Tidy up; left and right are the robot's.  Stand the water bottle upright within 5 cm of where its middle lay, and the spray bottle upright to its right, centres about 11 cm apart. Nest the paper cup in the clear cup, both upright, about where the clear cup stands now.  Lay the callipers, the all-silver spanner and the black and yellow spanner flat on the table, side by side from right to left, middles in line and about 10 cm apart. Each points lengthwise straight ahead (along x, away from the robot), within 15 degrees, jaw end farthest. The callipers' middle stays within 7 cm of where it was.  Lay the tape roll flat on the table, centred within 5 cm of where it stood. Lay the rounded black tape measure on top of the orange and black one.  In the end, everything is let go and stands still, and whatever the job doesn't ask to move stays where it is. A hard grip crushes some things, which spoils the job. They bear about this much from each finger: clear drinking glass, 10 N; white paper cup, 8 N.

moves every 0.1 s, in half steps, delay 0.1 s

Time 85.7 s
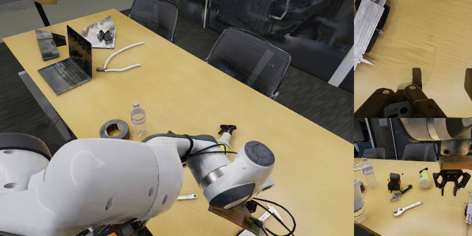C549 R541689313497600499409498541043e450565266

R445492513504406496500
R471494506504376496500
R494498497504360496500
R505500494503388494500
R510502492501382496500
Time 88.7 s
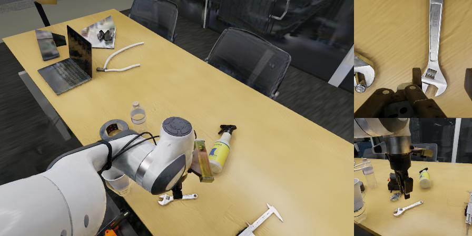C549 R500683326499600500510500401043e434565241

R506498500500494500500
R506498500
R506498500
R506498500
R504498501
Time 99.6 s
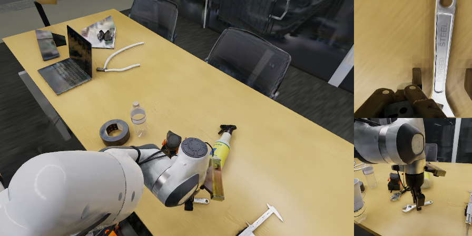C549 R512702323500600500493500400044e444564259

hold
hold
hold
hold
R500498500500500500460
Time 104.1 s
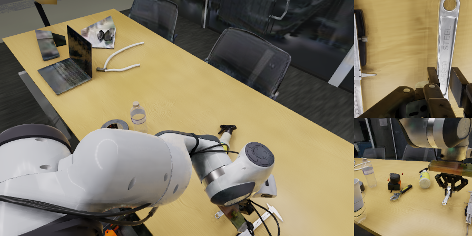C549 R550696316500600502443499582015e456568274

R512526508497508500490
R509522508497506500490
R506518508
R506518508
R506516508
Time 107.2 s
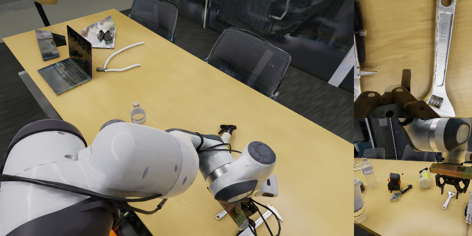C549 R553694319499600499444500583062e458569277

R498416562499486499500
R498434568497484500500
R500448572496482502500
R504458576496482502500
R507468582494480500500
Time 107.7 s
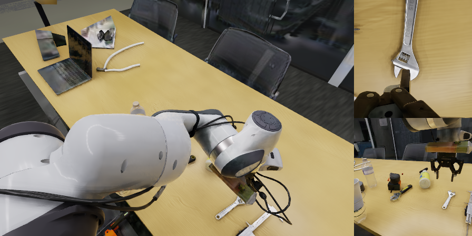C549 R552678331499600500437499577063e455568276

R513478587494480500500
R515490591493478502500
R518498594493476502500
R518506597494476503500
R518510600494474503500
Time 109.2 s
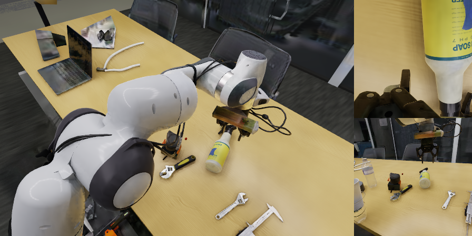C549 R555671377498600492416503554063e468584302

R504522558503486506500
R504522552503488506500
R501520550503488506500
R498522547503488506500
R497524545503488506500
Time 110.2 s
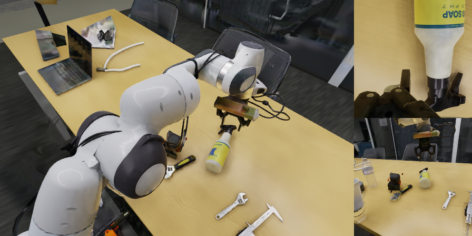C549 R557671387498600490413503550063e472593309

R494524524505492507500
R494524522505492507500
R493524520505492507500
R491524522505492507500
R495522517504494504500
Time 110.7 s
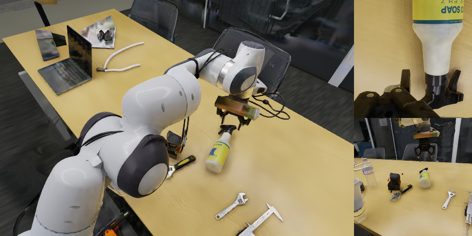C549 R556672388496600491412501548063e473595310

R498516511
R499506507
R502500504
R503496503
R503496503
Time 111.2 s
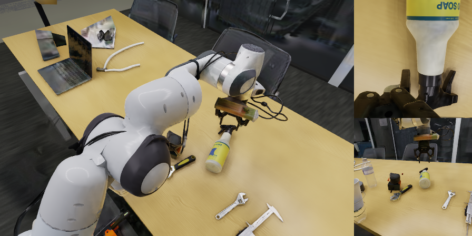C549 R556674390495600492411499546063e473596311

hold
hold
hold
hold
R498500496
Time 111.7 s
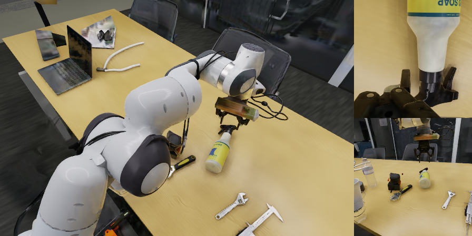C549 R556674390496600493411500546063e473596311

R498500496
R498500496
R497524494
R494548492497498500500
R492568490
R491580492
R493558496
R493554496
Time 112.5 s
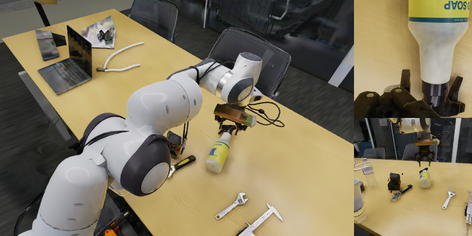C549 R556684389495600492412500547063e473597311

R494548497
R496546499
R494536500
R496532502
R496528502
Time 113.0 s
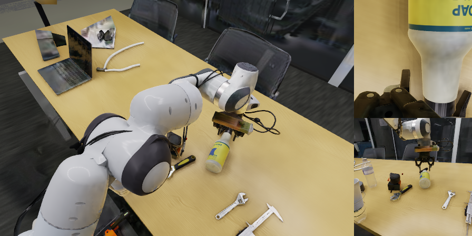C549 R555691388495600492412500547063e474597312

R497526503
R497526503
R497526503
R497526503
R497526503
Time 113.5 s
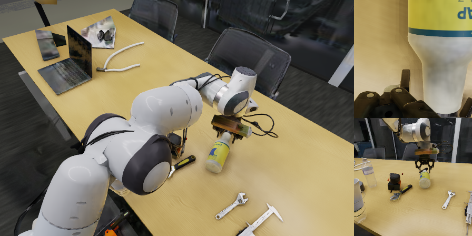C549 R555695388496600492412500547063e474598312

R496522504
R497516506
R497510506
R497506506
R499506504
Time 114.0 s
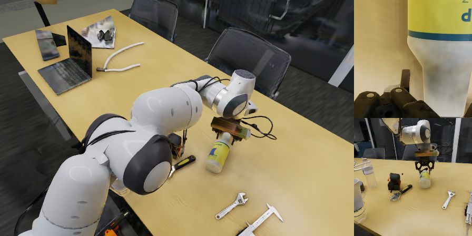C549 R555697387496600492411500546063e474598312

R499506504
R499506504
R500504503
hold
hold
hold
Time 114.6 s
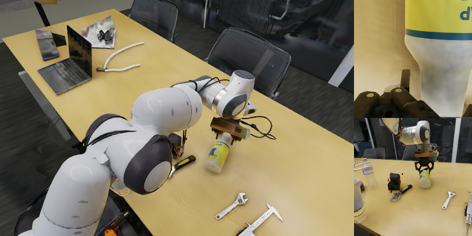C549 R555698388496600492411500546063e474599312

hold
R501498501500498500460
R501498501500498500460
R501500501500498500460
R501500501500500500460
R501500501500500500460
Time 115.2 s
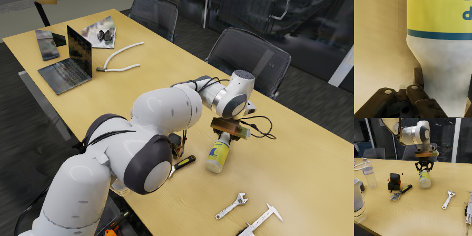C549 R555698388496600492411500545036e474599312

R501502499500500500465
R503488500500500500465
R503476500500500500465
R496430502508496500490
R489390498516492501490
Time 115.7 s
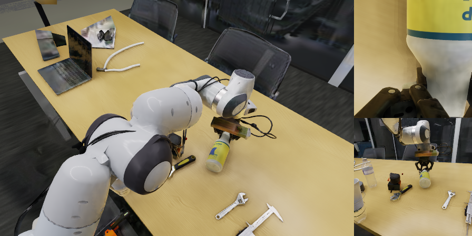C549 R555696389496600493410500544036e473597311

R463372493526486504490
R437372486534484507490
R417388479537482509490
R407406472539482508490
R402418471537480507490
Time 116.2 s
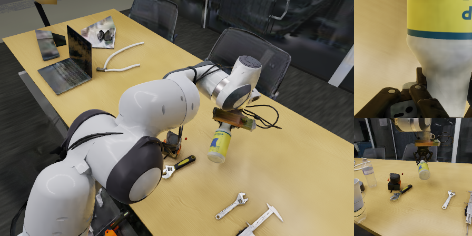C549 R550675392495599511406491534036e468586302

R404424470538480505490
R404424470540480506490
R406422469541480505490
R409420469543480503490
R411420471543480503490
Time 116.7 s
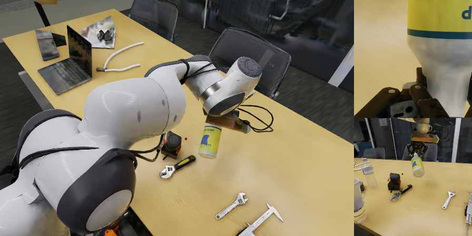C549 R537662391489593535403482518036e459573288

R412420472543478503490
R414420473544478502490
R415420475544480502490
R417420476545480503490
R414422476545480503490
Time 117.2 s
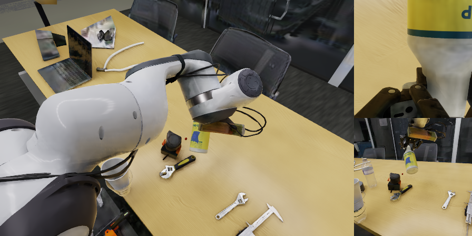C549 R524647390480580557403477498036e450567276

R412422475545478503490
R407426475544478505490
R405426474544476505490
R401432473544476505490
R398434473544478505490
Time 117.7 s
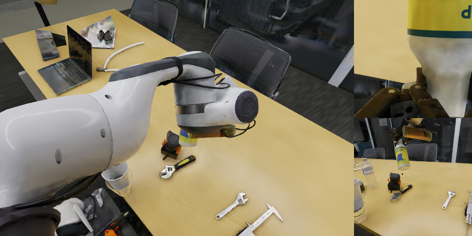C549 R510635389469562572405479478036e442564267

R394444474544478505490
R390450476546478506490
R387460476544478505490
R384468476544478505490
R387482476544480505490
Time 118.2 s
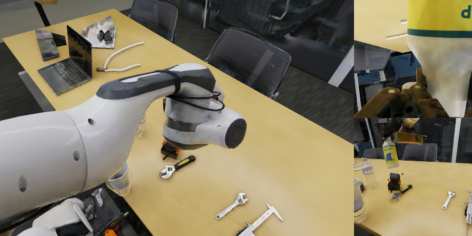C549 R493629388457541580410485459036e437563260

R387492476543480506490
R398514476543482506490
R410530478541482505490
R428548481540484506490
R445560486537484507490
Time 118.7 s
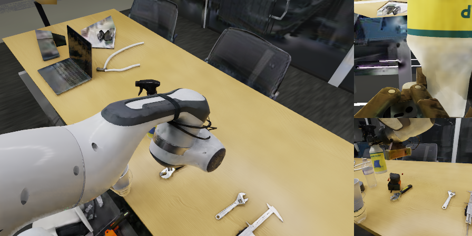C549 R475634385446521581416495446036e437563260

R464572492530488506490
R480578498520494505490
R490550502513498504490
R493542502510498504490
R496532502507498504490
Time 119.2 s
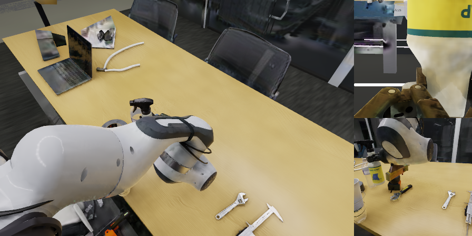C549 R471651384442512580419499441036e444564268

R497530500507500504490
R499516501507500504490
R497512503507500504490
R497508503507500504490
R500506503507500504490
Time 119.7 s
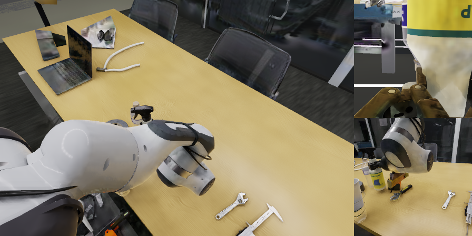C549 R471658384441512580419500441036e448565273

R500504503507500504490
R502502504507500504490
R502502504507502504490
R502500504507502504490
R502500504507500504490
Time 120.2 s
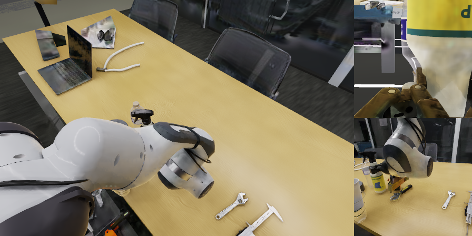C549 R470663384441512580419500441036e450566275

R502494504506500505490
R502490504504500504490
R502490504
R502490504
R502490504
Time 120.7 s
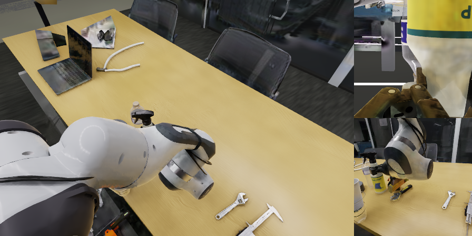C549 R470663384441511580419500441036e451567276

R502490504
R500490503
R500490503
R500492500
R500494500
R500496500
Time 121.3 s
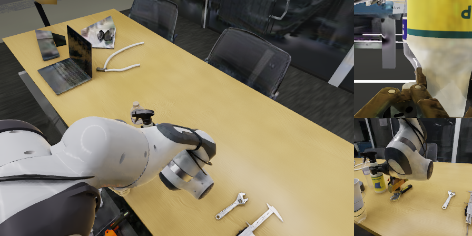C549 R471662384441509580419500441036e451567277

hold
hold
hold
R499500499500500500534
R500500497500500500534
R500500497500500500534
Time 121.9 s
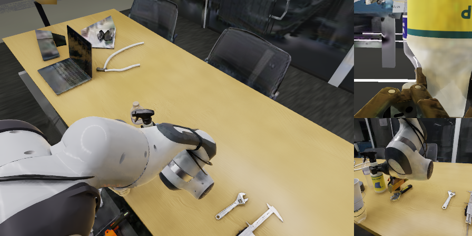C549 R471662384441509580419500441043e451567277

R500500497500500500526
R517498475500500500517
R534496453500500500508
R542500436498494490500
R542504427495486482500
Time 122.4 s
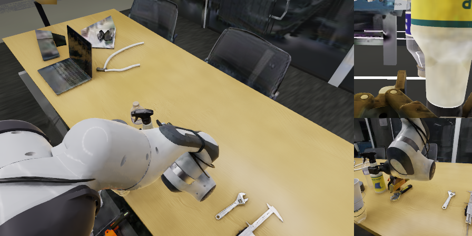C549 R474661381442508581419500442069e452567276

R531506436491478471500
R520506448491470462500
R512510457488464457500
R511516461488464454500
R514522464488464451500
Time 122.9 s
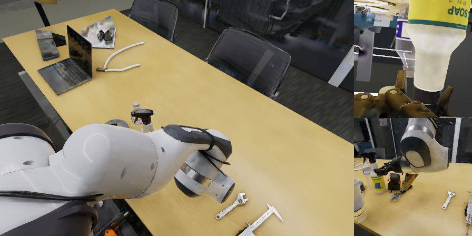C549 R479662372432523570431513429069e452567273

R515528465486466450500
R513530468487466448500
R510532471486466447500
R510530471486464447500
R511530473487464448500
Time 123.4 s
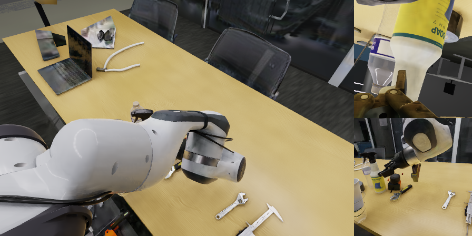C549 R481666366429546553453526415069e450566272

R514528472487466448500
R516528474489466447500
R517528472489466447500
R517526472489466447500
R517524472490466448500
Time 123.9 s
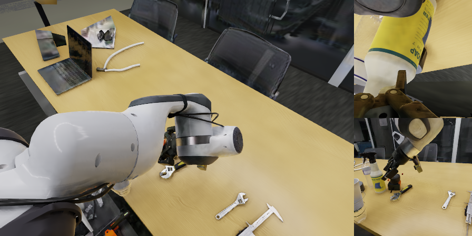C549 R482671362436569534482530406069e447565271

R518522471490466448500
R518522471492466447500
R517524469492466447500
R515524468492466447500
R514524467493466448500
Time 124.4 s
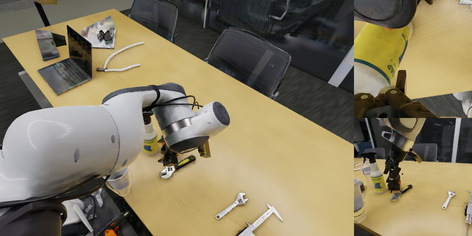C549 R484675359453587517511525404069e443564268

R515524465493466448500
R515524465493466448500
R515522465493466451500
R515518468495470455500
R514512472497476462500
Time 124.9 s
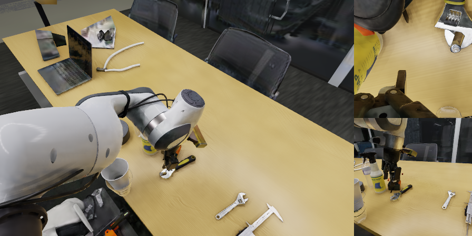C549 R486680354476597504537513408069e438563265

R513510477498480466500
R514508478500484467500e482498463
R513508479498484469500e485498463
R510508480498486469500
R508504485500490476500
